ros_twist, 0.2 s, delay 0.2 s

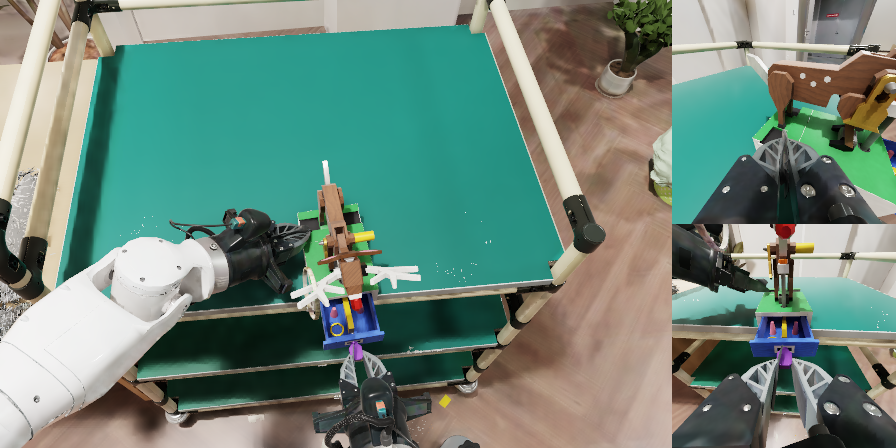R 392 -46 26, 88 8 -46, 9 -100 -1, 18. L 575 19 50, 47 -75 -46, -85 -53 0, 0. Camera 179 6 746, 51 -5 -86, -9 -100 1

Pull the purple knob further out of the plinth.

right_twist: {linear: {x: -0.002, y: -0.001, z: 0.003}, angular: {x: 0.00, y: 0.00, z: 0.00}}
right_gripper: {position: 0.014}
left_twist: {linear: {x: 0.000, y: 0.000, z: 0.000}, angular: {x: 0.00, y: 0.00, z: 0.00}}
left_gripper: {position: 0.000}
